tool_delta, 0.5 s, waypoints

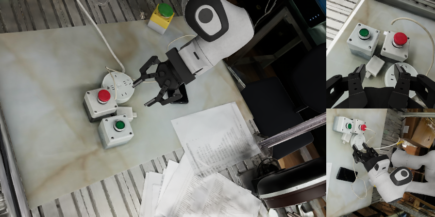R 207 634 383, -53 79 -31, -66 -16 73, 52. Camera 749, 35 82 45, 92 -39 0

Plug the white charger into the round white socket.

R468465531466530555499
